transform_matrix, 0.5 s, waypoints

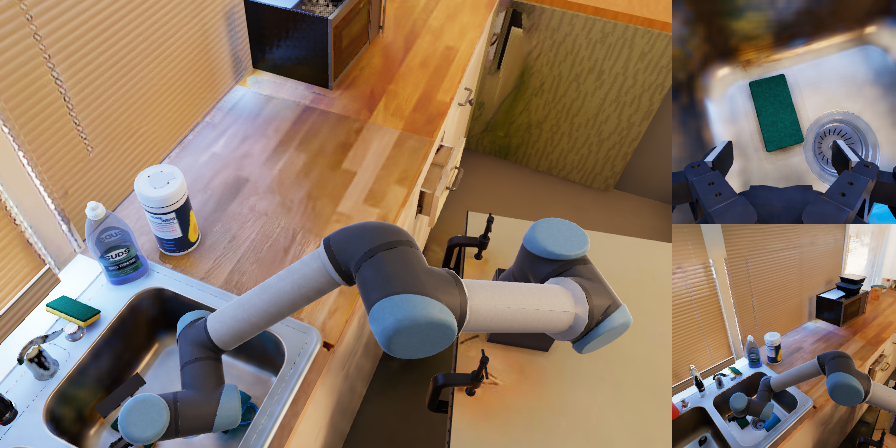R 765 422 177, 36 -23 -90, -52 -86 2, 85. Camera 303 741 1268, 13 -64 -75, -98 -19 0
matrix: 0.778 -0.515 0.359 0.765 -0.460 -0.857 -0.232 0.422 0.428 0.015 -0.904 0.177; gripper: 0.085

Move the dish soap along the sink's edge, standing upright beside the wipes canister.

matrix: 0.704 -0.507 0.496 0.818 -0.418 -0.862 -0.288 0.345 0.574 -0.005 -0.819 0.314
